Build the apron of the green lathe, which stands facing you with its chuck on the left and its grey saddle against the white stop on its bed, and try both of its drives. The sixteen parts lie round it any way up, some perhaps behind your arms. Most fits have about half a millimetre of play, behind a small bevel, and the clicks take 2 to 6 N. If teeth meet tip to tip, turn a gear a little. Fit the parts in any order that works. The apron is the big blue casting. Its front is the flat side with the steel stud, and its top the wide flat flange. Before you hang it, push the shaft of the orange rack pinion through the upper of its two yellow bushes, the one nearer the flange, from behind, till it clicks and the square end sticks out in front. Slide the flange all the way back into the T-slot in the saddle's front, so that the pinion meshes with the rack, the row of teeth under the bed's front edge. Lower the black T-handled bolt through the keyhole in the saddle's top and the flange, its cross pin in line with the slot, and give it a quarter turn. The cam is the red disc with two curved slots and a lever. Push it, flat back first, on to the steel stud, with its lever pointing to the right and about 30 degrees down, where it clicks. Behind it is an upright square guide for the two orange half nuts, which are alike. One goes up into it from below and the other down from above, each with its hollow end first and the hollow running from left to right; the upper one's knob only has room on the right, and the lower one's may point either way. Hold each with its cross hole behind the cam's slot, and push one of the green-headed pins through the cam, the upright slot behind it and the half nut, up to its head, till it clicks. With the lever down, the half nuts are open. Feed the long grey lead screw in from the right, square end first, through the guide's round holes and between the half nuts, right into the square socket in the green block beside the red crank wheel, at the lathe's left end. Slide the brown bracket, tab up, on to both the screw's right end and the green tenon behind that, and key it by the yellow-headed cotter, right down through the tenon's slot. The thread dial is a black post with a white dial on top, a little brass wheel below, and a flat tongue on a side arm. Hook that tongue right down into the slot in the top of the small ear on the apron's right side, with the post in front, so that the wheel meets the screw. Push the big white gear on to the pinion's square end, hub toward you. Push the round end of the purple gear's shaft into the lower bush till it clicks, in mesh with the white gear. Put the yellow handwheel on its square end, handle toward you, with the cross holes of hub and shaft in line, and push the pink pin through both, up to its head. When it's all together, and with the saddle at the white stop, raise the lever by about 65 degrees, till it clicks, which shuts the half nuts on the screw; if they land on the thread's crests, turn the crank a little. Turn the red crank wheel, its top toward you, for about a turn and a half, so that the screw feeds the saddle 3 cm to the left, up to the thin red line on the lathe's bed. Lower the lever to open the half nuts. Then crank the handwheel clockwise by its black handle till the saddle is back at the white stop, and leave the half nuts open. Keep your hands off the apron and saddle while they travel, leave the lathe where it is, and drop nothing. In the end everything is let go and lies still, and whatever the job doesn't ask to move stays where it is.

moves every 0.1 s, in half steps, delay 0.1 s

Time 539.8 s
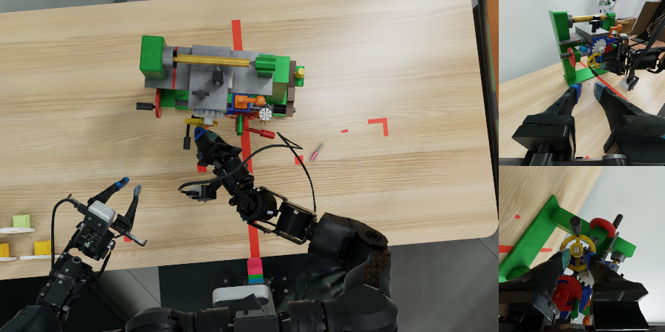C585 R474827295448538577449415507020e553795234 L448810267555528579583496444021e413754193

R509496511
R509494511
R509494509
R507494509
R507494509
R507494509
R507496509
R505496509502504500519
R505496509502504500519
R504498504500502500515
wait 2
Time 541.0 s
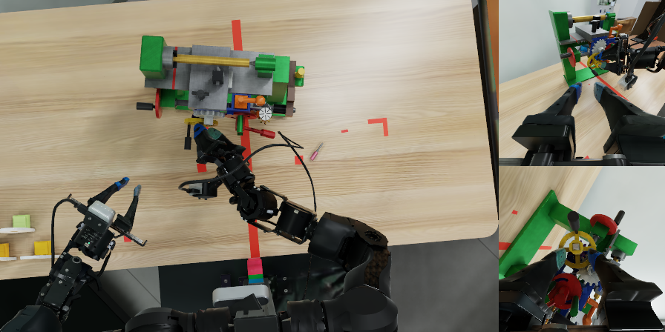C585 R475827296450537578448415507036e553795234 L448810267555528579583496444021e413754193

hold
hold
R514492477
R531484453
R546504444486494497500
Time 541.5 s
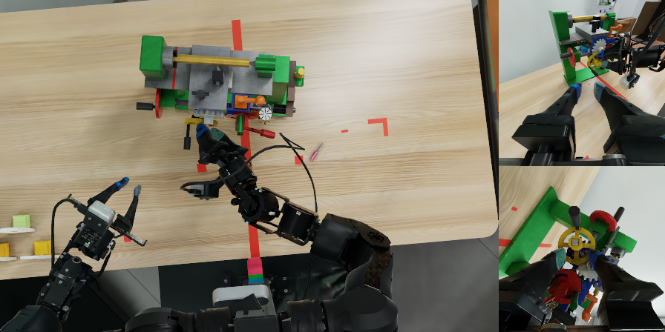C585 R478824295451536580449415507037e555795233 L448810267555528579583496444021e413754193

R550528445471488493500
R526530458476488496500
R526532462474486495481
R535544457464484494481
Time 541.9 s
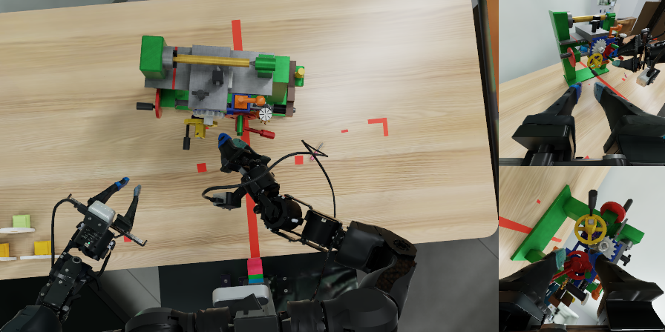C585 R488826289450547573445418515030e567792230 L448810267555528579583496444021e413754193

R554552459461484490488
R550550459461484490500
R550548459461484490500
R552546459461486492500
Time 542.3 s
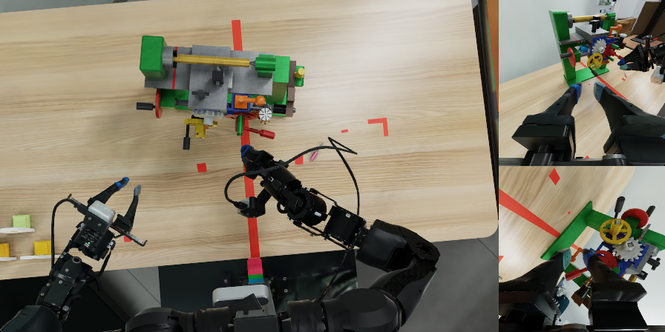C585 R499834284449564557439426529018e574788230 L448810267555528579583496444021e413754193

R554550459459486492500
R556552460459486490500
R535536469473492493500
R535536471473492493500
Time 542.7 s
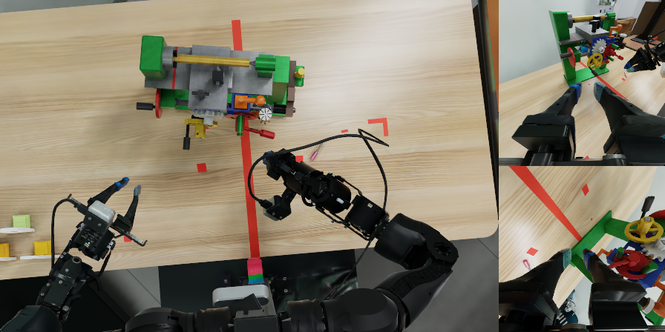C585 R511841281451579538432438541018e580782231 L448810267555528579583496444021e413754193

R540542464463488492500
R561548476459492484500
R560542484460494482500
R555536494462496482500
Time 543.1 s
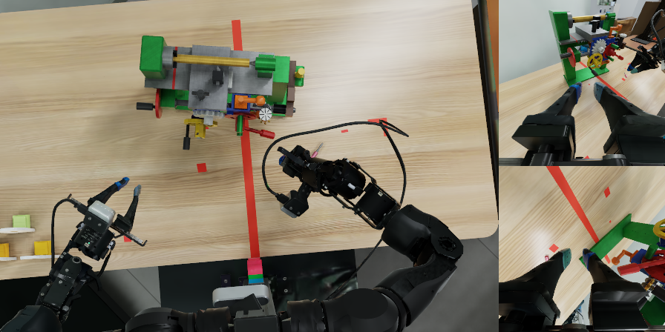C585 R520846278456587520427452548018e580779234 L448810267555528579583496444021e413754193

R548532501466496482500
R524522496475496489500
R523520494477498490500
R521522490475496489500
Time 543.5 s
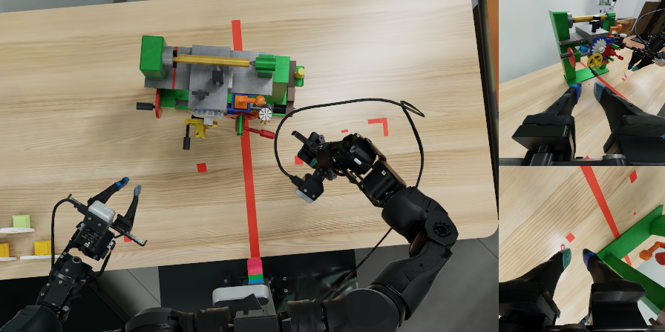C585 R529850282466594503422470555018e577777241 L448810267555528579583496444021e413754193

R525522494477498488500
R517518492481498492500
R511516487483498494500
R509514487484498494500e481514504
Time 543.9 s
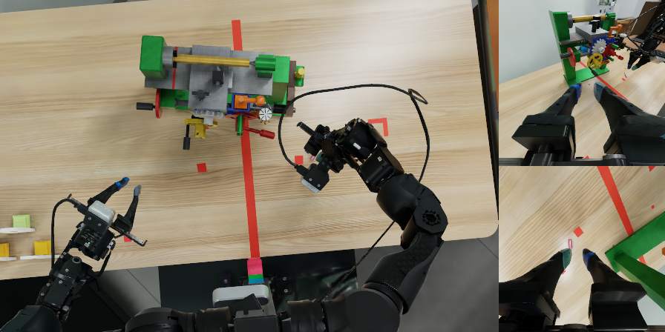C585 R534852284473596495421481558018e573776245 L448810267555528579583496444021e413754193

R507512487484496496500e480516502
R501510486484500500500
R504514482484500498500
R506514484486498497500
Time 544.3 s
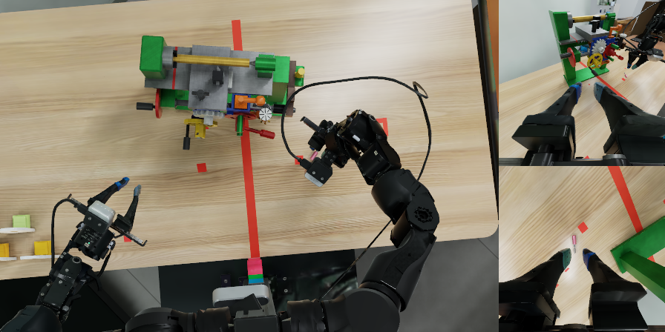C585 R537853285476597490420486559018e570777246 L448810267555528579583496444021e413754193

R499510486490496499500
R496508481492496501500
R494506479492496501500
R494506479492496501500
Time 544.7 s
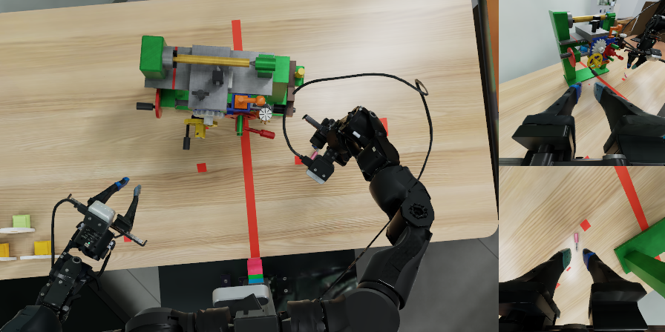C585 R538854286477597489420488559018e568777248 L448810267555528579583496444021e413754193

R492506479492498501500
R492508479492498501500
R493506485494498501500
R495502491
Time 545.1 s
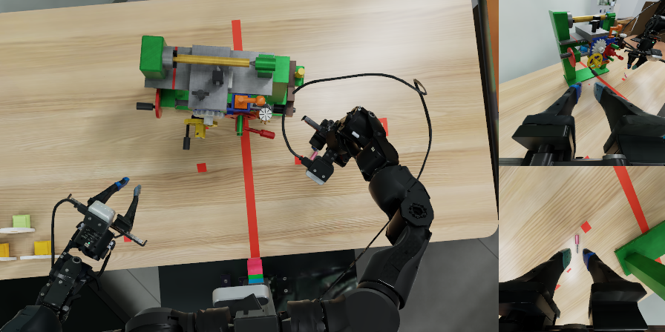C585 R537854284477596486420489558018e568777248 L448810267555528579583496444021e413754193

R501502494
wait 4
R497518494
R493532491
R491536489
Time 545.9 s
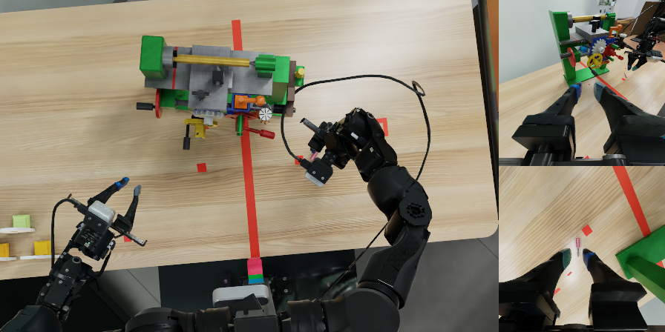C585 R537856283477596485419490558018e567778248 L448810267555528579583496444021e413754193

R493522493500500498500
R494518497
R494516499
R496518498
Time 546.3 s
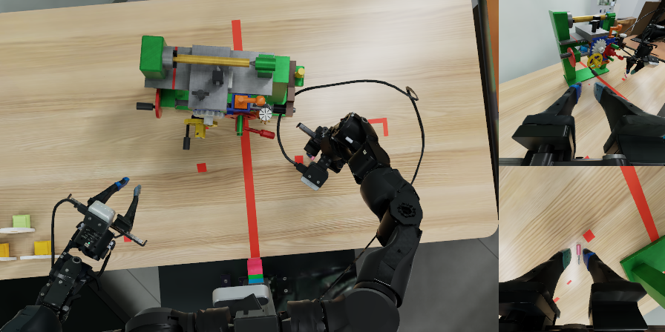C585 R535861282477596485419490558018e564781248 L448810267555528579583496444021e413754193

R498516498
R496514498
R496514500
R496516500
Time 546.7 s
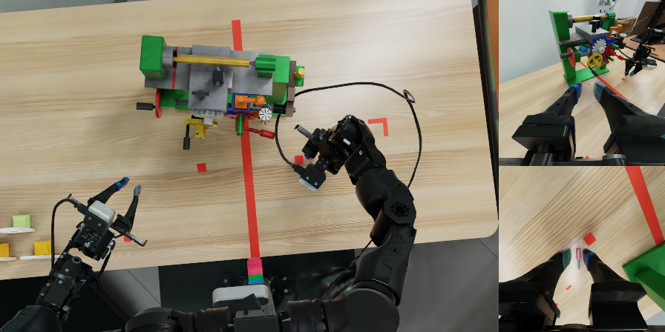C585 R535863281477596485420490559018e562782248 L448810267555528579583496444021e413754193

R498510500500498500481
R502504500500498500481
R502500500500500498492
R502502500500500498492
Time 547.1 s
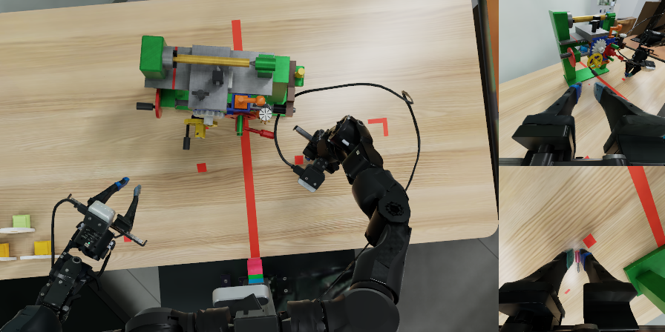C585 R534865281477596485419490558008e560782248 L448810267555528579583496444021e413754193

R502502500500500498492
hold
hold
hold
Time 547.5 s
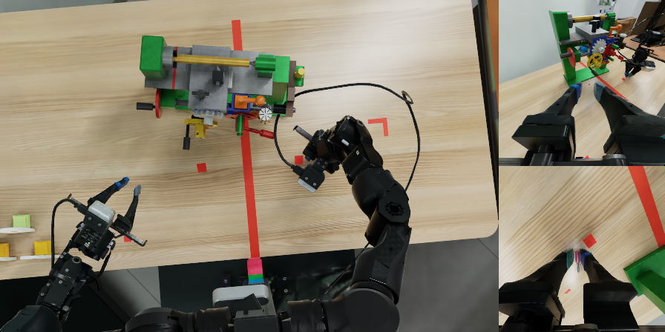C585 R534865281477596485419490558008e561782248 L448810267555528579583496444021e413753193

hold
R498470502502502502492 L481498492496492502500
R496440502503504506492 L461494484494484501500
R494444503503502508492 L470496483494488503500
R484450500504508519492 L462500476492486503500
R474446497507514529492 L444492474492478503500
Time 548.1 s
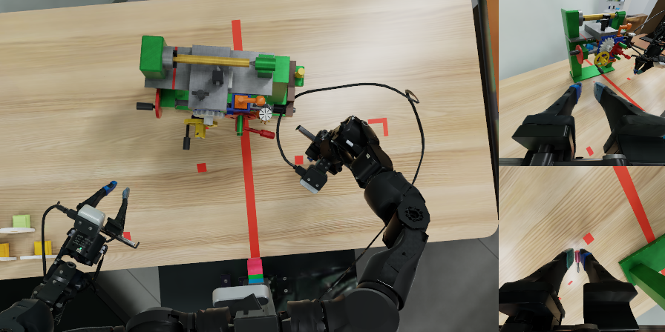C585 R533856280472595487421486560008e569780245 L440808265545531584589495454021e412744200

R486456499506512523492 L454498477491484505500
R485456492506514523492 L462496480494486503500
R477444494509518531492 L454490481496482504500
R477434494510518535492 L467492489496488504500
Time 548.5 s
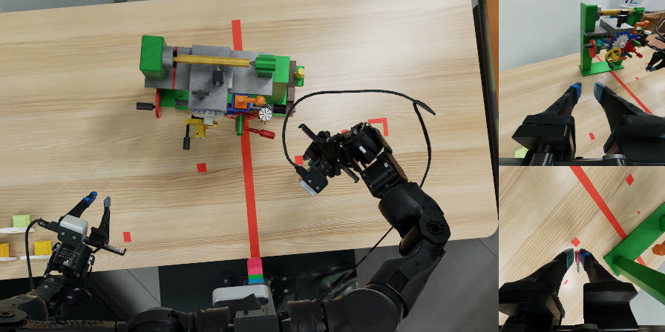C585 R529847280455589495433469567008e577779239 L430807260533536587594495466021e413737206

R477436494510518535492 L490498495
R474434495510518537492 Le498502482
R477436494508520535492 Le496502478
R479436494509520533492e534480465
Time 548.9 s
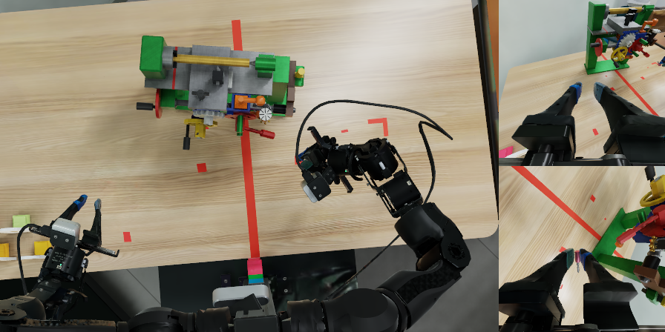C585 R524837279437577507450453572008e583778231 L429807260531537587595497468021e414735206

R477434494510518535492e532476467
R481436492511518533492
R479438490509518533492
R477436492511518533492
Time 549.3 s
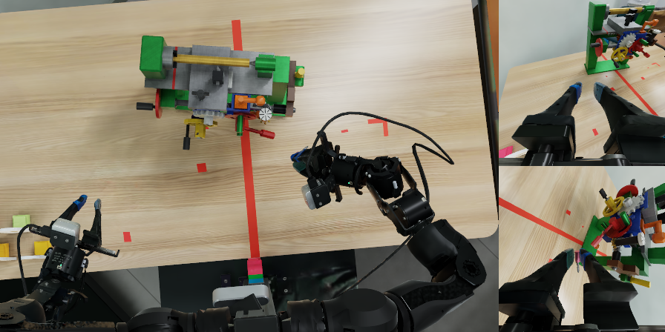C585 R519824278422559521473439574008e588776224 L429807260531537587595496468021e413735205

R477434492511518533492 Le498504484
R479434490510518535492 Le498504482
R479434492510518535492
R477438494509520533492
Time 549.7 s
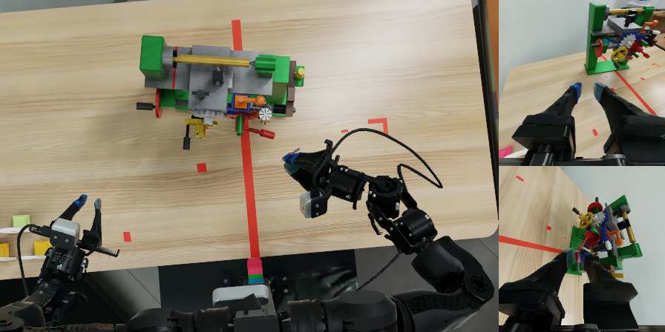C585 R514812277415538536499430571008e590775217 L429807260531537588595496468021e413736203

R473438493506520535492
R454450499502520534492
R437460508497522534492
R426476517493520527492
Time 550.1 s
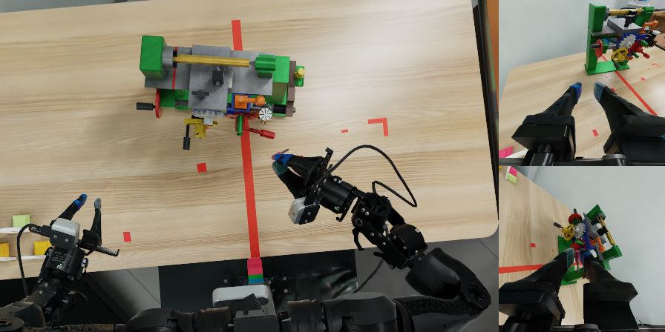C585 R506802278416516553529431567008e587780214 L429807260531537588595496468021e413736203

R426490518490516521492
R429496523488516519492
R433500527488516517492 Le499504486
R431506525488514515492 Le499504486
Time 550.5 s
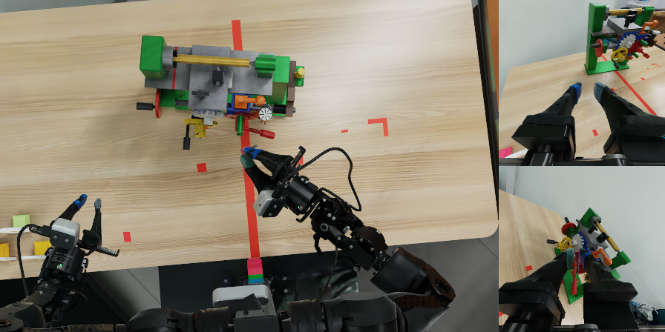C585 R493802281421511560543441568008e577790215 L429807260531537587595496468021e413736202

R431506527486514515492 L500496502
R454502519491510511492
R454502519493510511492
R445508525489514511492
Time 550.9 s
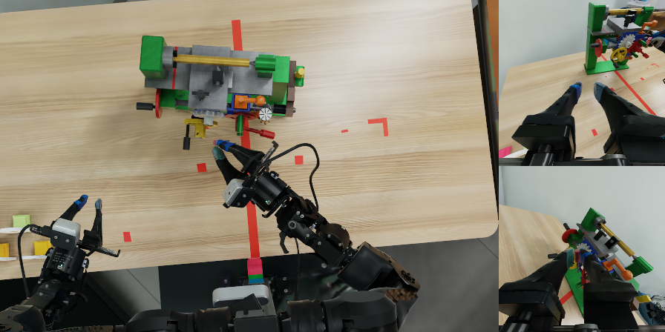C585 R482804286425510566554451568008e564798217 L429807260531537587595496468021e413736201

R435506524487514513492
R454502519493510511492
R466506517495508510492
R470508515493508507492
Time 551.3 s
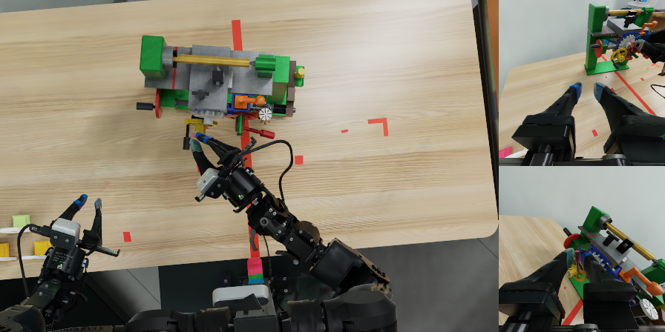C585 R471806290431510572563461567008e551801219 L429806260531537588595496468021e413736201

R471504513493506505492
R479502512495506506492 Le499504490
R485502512498506504492 Le499504488
R487502509
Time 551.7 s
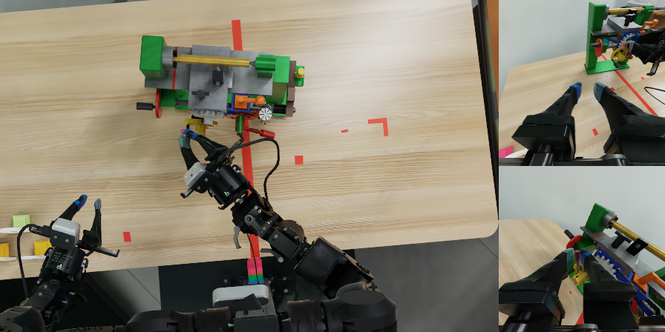C585 R466807292433511574567465566008e546801220 L429807260531537587595496468021e413736200

R495504506500502504492e504496519
R504508504e512496519
R510512505
R512512505
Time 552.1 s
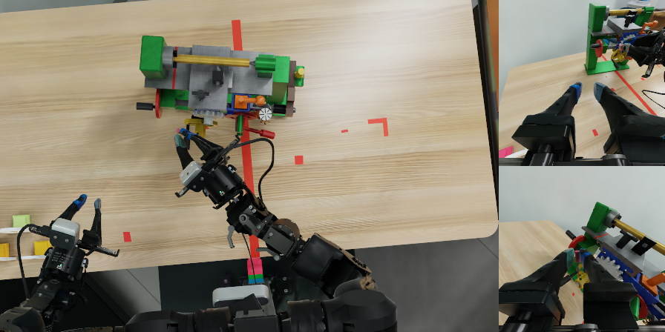C585 R465809292434511574568467566008e545801222 L429806260531537588595496468021e413736200

R510504505
R508500505
R506500505
R506500503
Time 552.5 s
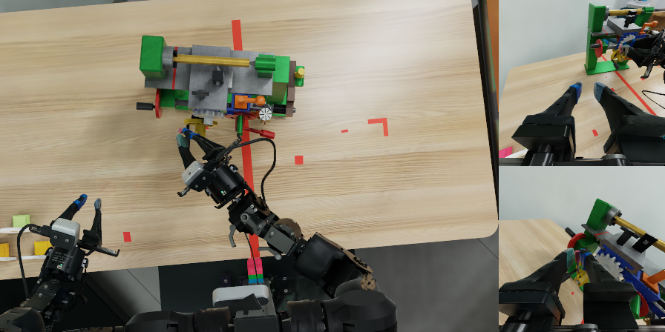C585 R465810292434511574568467565008e546801222 L429806260531537588595496468021e413736199

R506500503
R504498502
R502498502
hold
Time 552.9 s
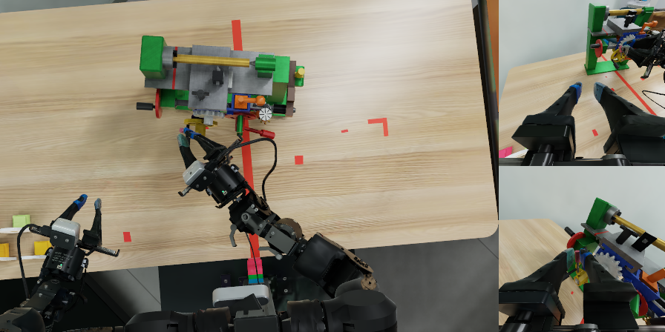C585 R466810292434511574568467565008e546801222 L429806260531537588595496468021e413736199

R504500502500502498492
R506500505498502496492
R506504503
R504504500
R502506500e509496511
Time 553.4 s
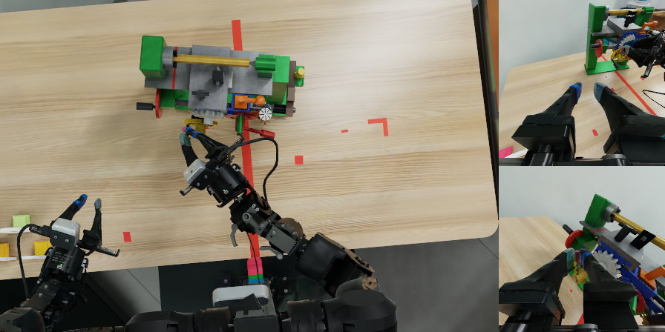C585 R467811293435512575568466565008e546801222 L429806260531537588595496468021e413736199

R502506500e511496513
R502506500
R502506498
R504510498
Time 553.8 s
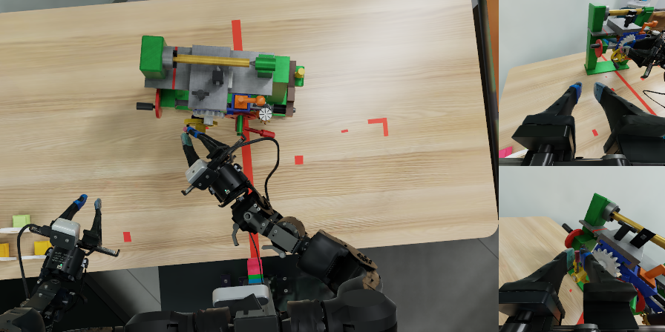C585 R468811293435512575568466565008e548800224 L429806260531537588595496468021e413736199

R506512499
R506514501
R508516501
R506514501e507496509
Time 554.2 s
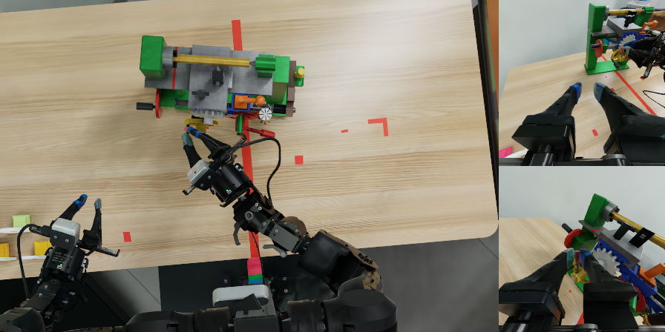C585 R468811293434510575568466565008e548800224 L429806260531537588595496468021e413736199

R506512501e507496509
R502510500
hold
hold
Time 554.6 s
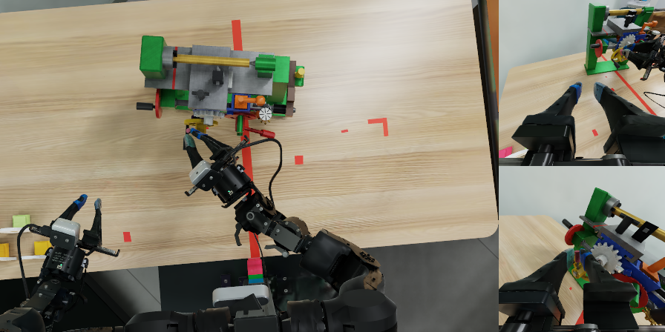C585 R469814293435512575568466565008e549800224 L429806260531537588595496468021e413736199

hold
hold
R504494500501500514492
R506488497501500528492
R510500499500502518492
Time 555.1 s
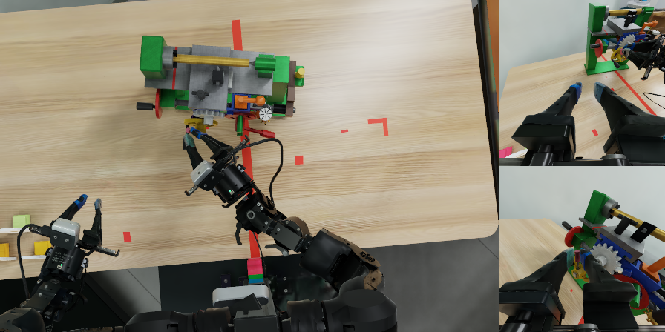C585 R469812293433505574571472565008e549800224 L429806260531537588595496468021e413736199

R510512499
R506508501
R506510501
R506512501
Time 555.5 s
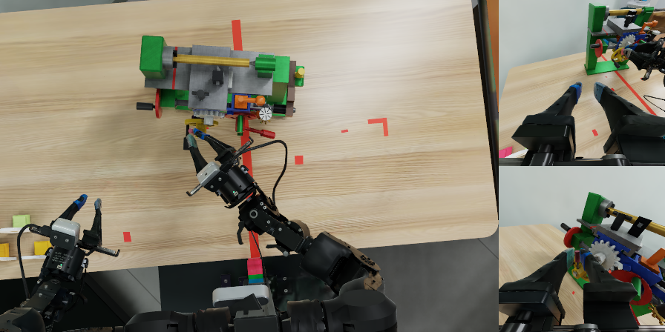C585 R470813293434503575571473565008e549800223 L429806260531537588595496468021e413736199

R508514501
R508516499e507498507
R510518501496502498492e509496509
R510522501495502493492
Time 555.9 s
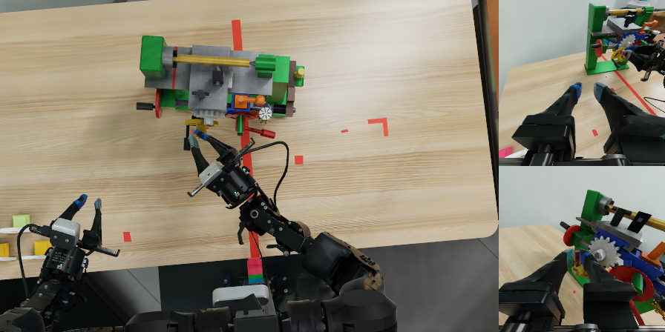C585 R471815292434503575572474564008e549800223 L429806260531537588595496468021e413736199

R508516501494502495492
R510516501494502497492
R512518501494502495492
R510518501496502496492
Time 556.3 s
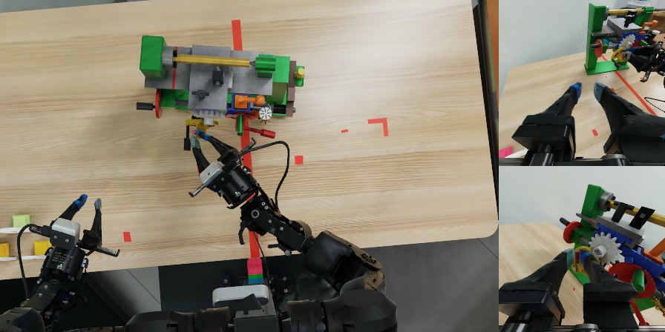C585 R472816292434505575572474565008e550800224 L429806260531537588595496468021e413736199

R508514501
R508514501
R508514503
R508512503
R508512503
R508512501
R506512501
R506510501
R506510501
R506510501496502498514 L503502510499498488511
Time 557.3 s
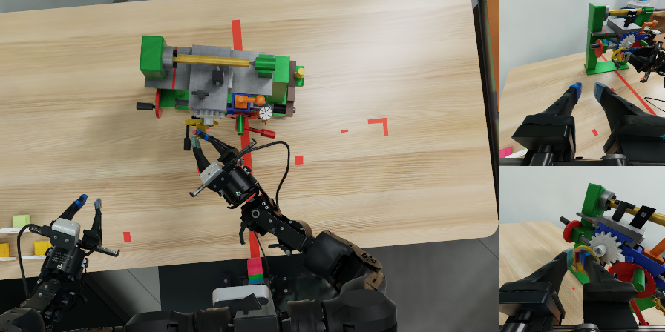C585 R472816292434505575572474565008e550800224 L429806260531537588595496468021e413737199

R506508501496502498507 L508504523498496478511
R522504478 L509504533497494470506
R525480454506496505500 L510502537498494466500
R543484458497506510500 L512504537498494464500
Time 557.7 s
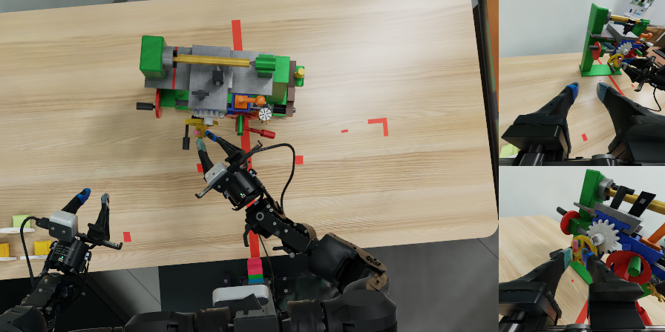C585 R477820291437511577573474563015e553800222 L431808264536534587593478470031e412741198

R545484470490514517500 L512504537498492464500
R550488487486520519485 L510502537498492464500
R555494498486524519485 L510502537498494464500
R554502506488526519495 L508502537498494464500
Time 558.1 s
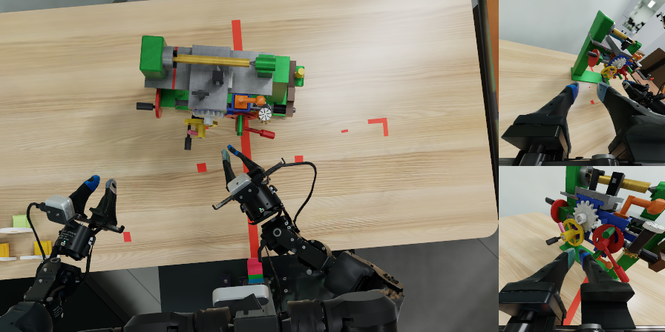C585 R490823287448516584583487554000e560800213 L435809272541525588583451475031e413752194

R554510508488524517500 L507504533496490463500
R532502505495516512500e489504469 L492502517495488473500e558624409
R531508509499514512500e483506470 L476500516495484471500e581638420
R535520514498518516500 L476502518495484469500
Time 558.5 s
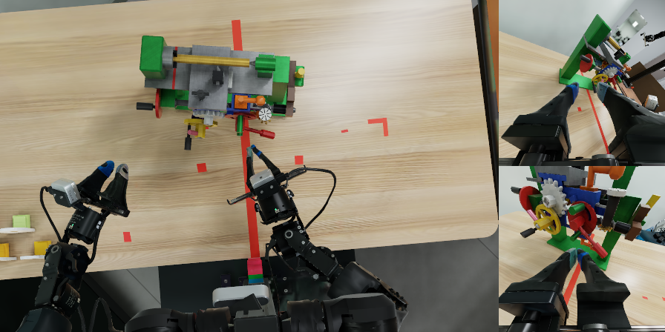C585 R500827288459520589590495542000e560800208 L439810277545520587574437476031e418768187

R539526514497520512500 L486498521501486474500
R517516530499512510500 L501494532501490472500
R497506546503508510500 L502498536498490466500e596592540
R490492539505504507500 L506502537498490460500e597580554
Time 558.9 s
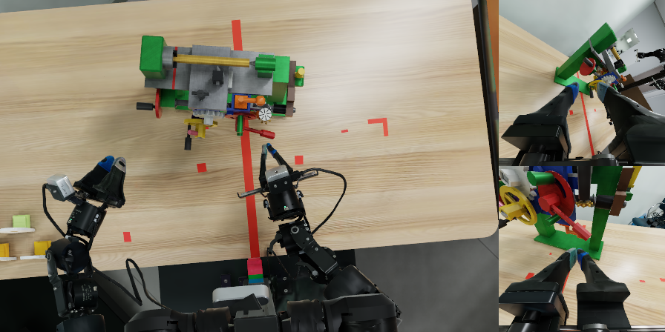C585 R508836293470523593595502530000e557801206 L439812281544514589558420484031e437790185

R486480519507500507500 L504500539498490460500
R483478506507498507500 L506502537496490461500
R483480504506498505500 L508504535496490461500
R483480504506498505500 L508506535496492459500
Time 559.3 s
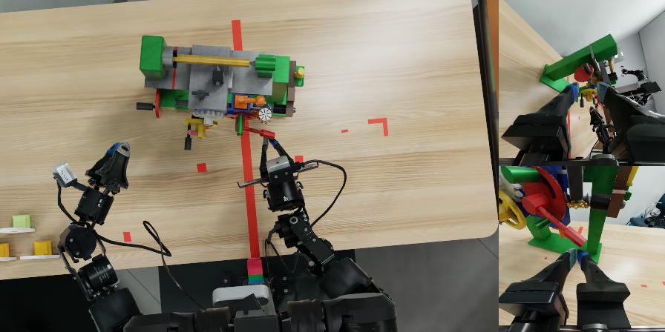C585 R509835295471522593596502529000e555801209 L442813288542506591536407489031e451800195

R483478504505496507500 L507506533496492461500
R488482503506498505500 L502502522498494476500
R492488501 L502502518498494480500
R494492501 L502504518496494478500e533504534
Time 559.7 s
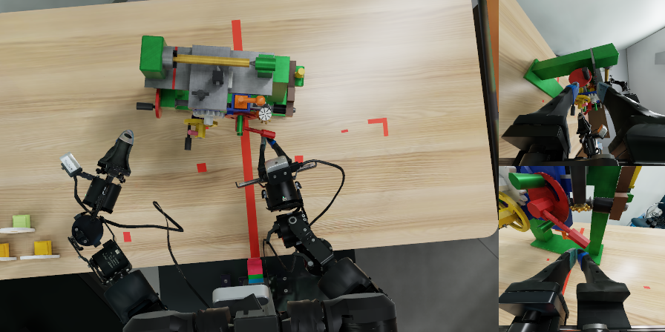C585 R507834295470521593595503530000e555801209 L443813293539500592519402492031e457803202

R496494502 L506504517496496478500e535504536
L501502514498496482500
L499502512497496486500
L503504512498496484500
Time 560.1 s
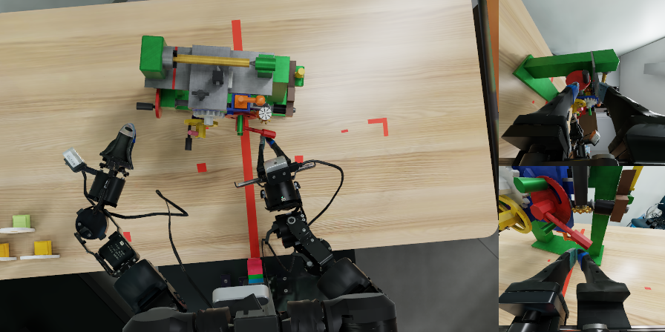C585 R507834295470520593595504530000e554801209 L444814296537497593507400494031e462803207

L503504514498496482500e529498531
L503504512498496484500e531496535
L497498508499496490500
L496500502
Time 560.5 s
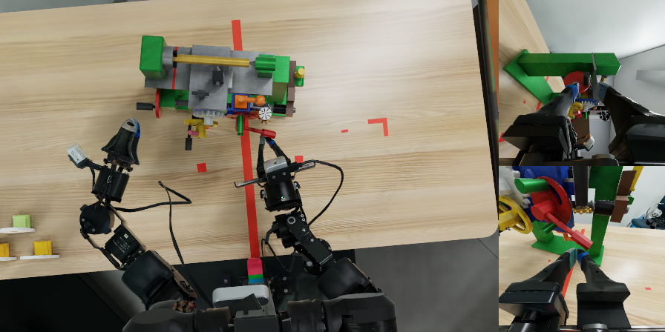C585 R507834295470520593595504530000e554801209 L445815298536494593497400495031e465803211

L496502500
L496502500
L496502500
L496502500
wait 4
L501500514
L504498524
L503496526502502500500
